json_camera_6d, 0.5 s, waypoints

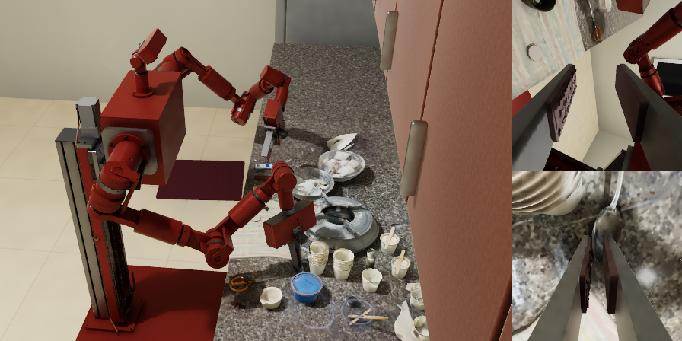R 123 272 1787, 18 90 39, -75 38 -55, 8. L 31 -46 1947, -24 85 -46, -13 -50 -86, 30. Camera 1254, 0 -83 -56
{"right": {"position": [0.123, 0.272, 1.787], "rotation": [0.642, 0.192, -0.742, -0.746, 0.382, -0.545], "gripper": 0.008}, "left": {"position": [0.031, -0.046, 1.947], "rotation": [0.963, 0.142, -0.227, -0.128, -0.501, -0.856], "gripper": 0.030}}

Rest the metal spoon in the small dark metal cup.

{"right": {"position": [0.108, 0.273, 1.788], "rotation": [0.742, 0.132, -0.657, -0.639, 0.432, -0.636], "gripper": 0.002}, "left": {"position": [0.031, -0.046, 1.947], "rotation": [0.964, 0.143, -0.226, -0.126, -0.501, -0.856], "gripper": 0.030}}
